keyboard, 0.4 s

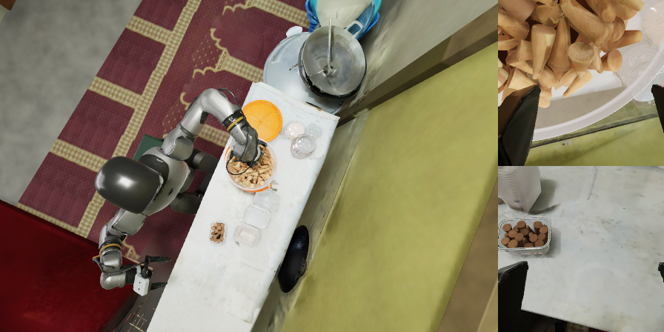R -301 815 -353, 80 59 -13, -17 1 -99, 82. L 44 819 76, 36 93 2, 45 -19 87, 67. Camera 1035, 0 100 4, 100 0 0

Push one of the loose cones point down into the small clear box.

L> d1 f11 s2 x21
